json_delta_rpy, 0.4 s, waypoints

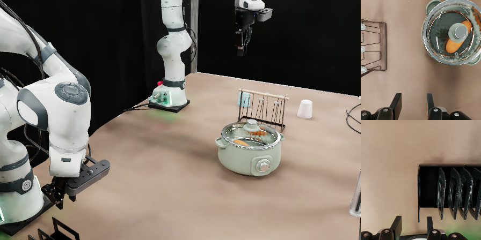R 253 -560 174, -28 4 -96, -14 -99 0, 36. L 461 258 431, -1 0 -100, -1 -100 0, 36. Camera 873 -1074 761, -42 80 -42, 89 46 0

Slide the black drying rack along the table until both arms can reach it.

{"right": {"position": {"x": -9.0, "y": -3.7, "z": -8.2}, "rotation": {"roll": 0.1, "pitch": 0.6, "yaw": -0.3}}, "left": {"position": {"x": -1.4, "y": -7.3, "z": -1.2}, "rotation": {"roll": 0.1, "pitch": -0.2, "yaw": 0.0}, "grip": 0.41}}
